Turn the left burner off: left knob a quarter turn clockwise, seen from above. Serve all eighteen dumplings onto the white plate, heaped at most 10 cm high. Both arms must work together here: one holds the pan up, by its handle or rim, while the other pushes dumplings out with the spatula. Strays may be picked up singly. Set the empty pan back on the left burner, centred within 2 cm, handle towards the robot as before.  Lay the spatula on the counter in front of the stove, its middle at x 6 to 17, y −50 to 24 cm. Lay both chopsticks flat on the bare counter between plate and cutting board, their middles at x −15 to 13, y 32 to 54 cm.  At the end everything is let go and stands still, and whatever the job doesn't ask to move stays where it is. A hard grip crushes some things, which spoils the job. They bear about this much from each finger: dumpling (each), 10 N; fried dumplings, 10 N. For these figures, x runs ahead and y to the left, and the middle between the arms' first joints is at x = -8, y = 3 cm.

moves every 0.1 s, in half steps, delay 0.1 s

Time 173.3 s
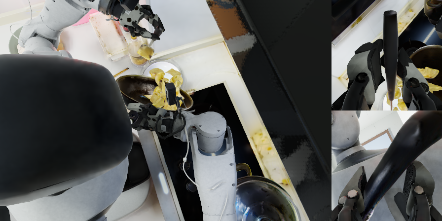C574 R464662293408522531507590457052e530648195 L494637345587524458452523415016e382671363

L476460506530506511490
L485470505523504506490e523466530
L488476504517504506490e524476523
L489476502515504505490
L490480505514502503490
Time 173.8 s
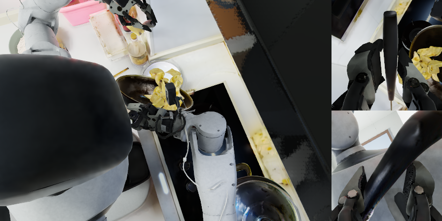C574 R464662293408522531507590457052e530648195 L488629346582540460445536425016e386660373

L490484503512502502490
L492486504509502503490
L495488502508502503490
L495490502508500503490
L495490502508502503490
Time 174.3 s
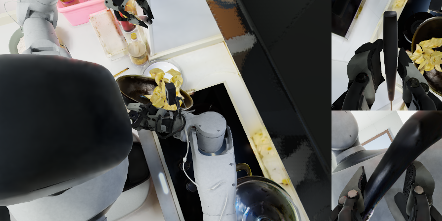C574 R464662293408522531507590457052e530648195 L486626347580546462443541429016e388654375

L495488502508502503490e516490510
L497492503e514498507
L500494500
hold
hold
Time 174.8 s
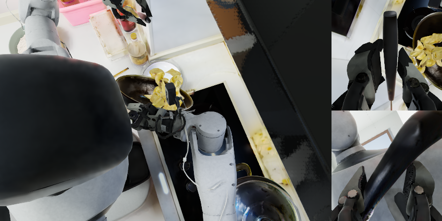C574 R464662293408522531507590457052e530648195 L486624347579548463441543432016e390652377

hold
R498498499 L503496497494498500490
R497498497 L509492493489498500490
R495496496500496500490 L520486486479498499490
R493496495 L530482481468496499490
R494496498498496499490 L533486486464496500490
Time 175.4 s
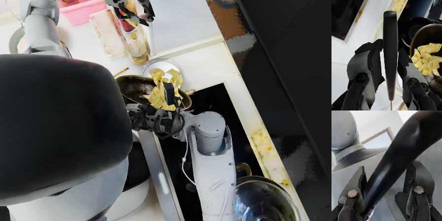C574 R463662292407522529508590457052e530648195 L488622344580543459443535426016e390652377

R496496501 L532490494466496501490
R494494504500496500490 L533496503465492498490
R497494508 L535500508463490497490
R499494508500498500490 L532510511463490495490
R500494511500498500490 L529516515463490495490
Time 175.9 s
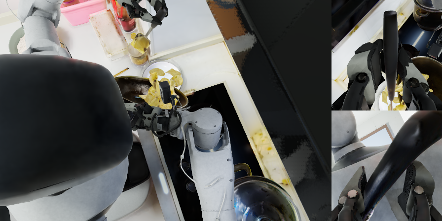C574 R460661292406522526509590457052e530648198 L497619344584526452448511415016e390655376

R500496511498498499490 L526522518463490495490
R500496513498496499490 L524526521466488494490
R502496513 L520534522466486494490e491566465
R502498513498498499490 L515540522464486494490e490572456
R502500513 L512540519465486492490
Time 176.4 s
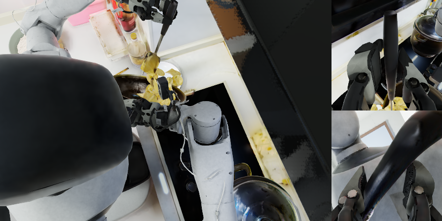C574 R459659294405522523510590457052e530647202 L503625349590507457458486410016e387667369

R501500515498498499490 L510548520467484492490
R501502515497498501490 L507554517467484492490
R501502515496498501490 L505558517467484490490
R502504513 L503548503477488494490
R502502511498498499490 L501536490484492496490
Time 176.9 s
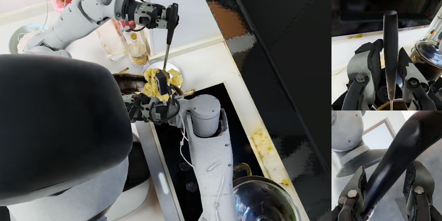C574 R458659297405522520511589456052e530646206 L505637353595489471469464412016e382682354

R504502506 L501526479492496497490
R505504504 L501526475
R508504503 L492528487499496496490
R506504502 L482534502501492492490e485526435
R506504502 L472540518500488489490e482526421
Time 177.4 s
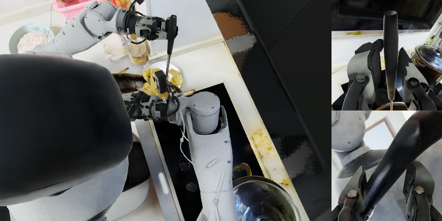C574 R458659298404521519511589455052e530646208 L505645350596484475471462412016e379687343

R506502502 L466540524500488489490
R504500501 L459544526500486489490
L452544527502482488490
R500496500 L448540515504484489490
R500492500497500501490 L446534502508486490490
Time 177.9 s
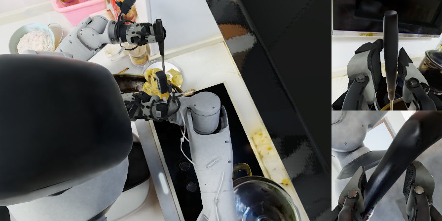C574 R459659298404522519511588455052e530646208 L495653355595473486477468408016e375692323

R500488500e502484501 L464524489515490493490
R500486500497500501490e502484501 L479516482520496497490
R500490500 L499506478523500500490
R498490499497500501490 L513504481524502504490
R496488499 L520498486521506506490e487490548
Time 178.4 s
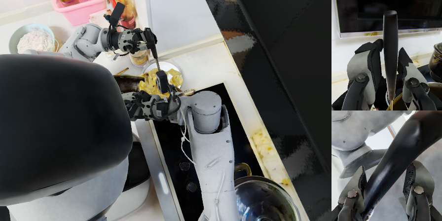C574 R459658298404522519511587453052e530644208 L489657351594471485480485403016e375693311

R496490499497500503490 L522496491520506505490e481484565
R497490497 L525502501517508506490
R497490497495498502490 L528504510514510507490
R497490497 L531502515514512507490
R497490497 L532500518513512507490e504474595
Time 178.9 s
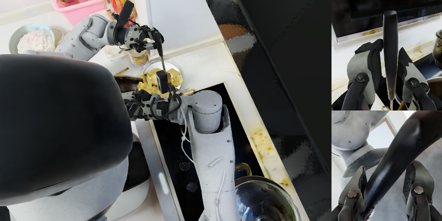C574 R459656298404522519510586451052e530643208 L495656351594478474473498404016e375691326

R498492499 L528490510511510506490e499466587
R499490497497500501490 L523484502509508505490
R499494497 L511458487504506501490
R498498499497500501504 L504440478
Re501488498 L497436473505500504490e485462537
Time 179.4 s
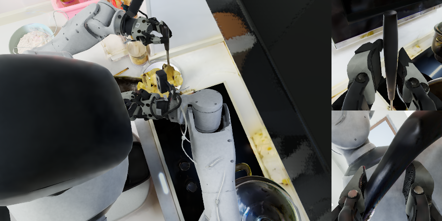C574 R459655297404522518510586450051e530642208 L501650352593483467467503406016e376685343

Re501486498 L493444478508500507490e482456538
L491468490515500518490
L490490505518500526490
L491502514523498530490
L491506520523498532490
